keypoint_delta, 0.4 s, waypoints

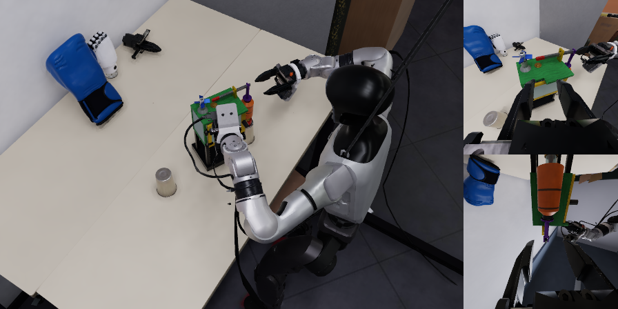R 88 1017 924, -88 -2 -48, 48 0 -88, 49. L -23 973 763, -16 38 91, 98 -1 17, 35. Camera 1237, 0 83 56, 100 0 0

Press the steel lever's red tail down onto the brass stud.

R500500500498500504502500496 L500492496505492504496491503
